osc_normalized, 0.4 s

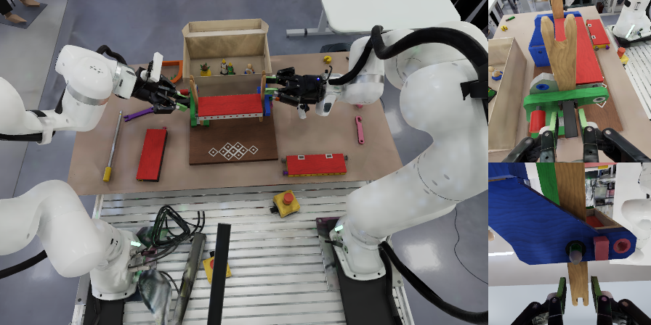R 394 -126 240, 1 99 13, -100 1 1, 39. L 395 145 177, -1 -77 -63, -100 1 0, 29. Camera -193 -21 939, 43 -2 -90, -7 -100 -1

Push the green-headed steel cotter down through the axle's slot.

[0.073, -0.254, -0.060, -0.055, -0.137, 0.120, 0.06, 0.005, 0.225, 0.047, 0.092, 0.087, 0.139, 0.30]
